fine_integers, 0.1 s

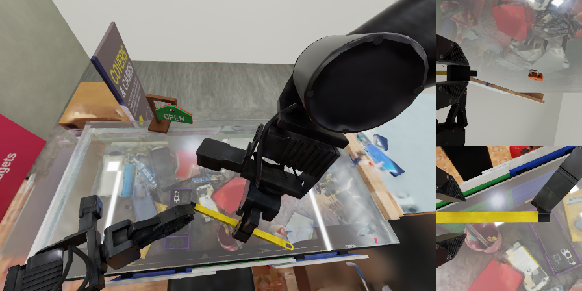R 183 -56 248, -31 14 -94, 85 -40 -35, 45. L 214 67 246, 38 -89 -25, 31 -13 94, 22. Camera 164 26 656, 50 -10 -86, -8 -99 7
18342,-5567,24790,-23906,-15203,2753,4461,21381,6715,24630,17331,5668,1178,2198

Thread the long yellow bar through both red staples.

18634,-5802,26031,-23904,-15193,2786,4518,21371,6715,24623,17328,5655,1176,859
